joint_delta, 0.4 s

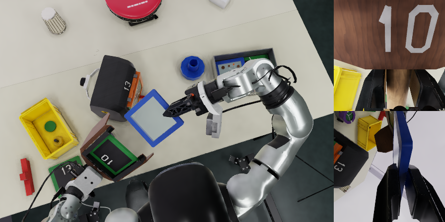R joints -87 -73 47 6 2 -73 35, 226 -25 318, -3 88 -47, -44 42 79, 7. L joints -53 118 -108 -30 -35 -28 4, 181 203 103, 58 -50 -64, -79 -52 -32, 22. Camera 81 20 955, 23 -7 -97, -28 -96 0

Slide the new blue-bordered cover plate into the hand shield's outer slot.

R391551565547571464573493 L500500500500500500500478
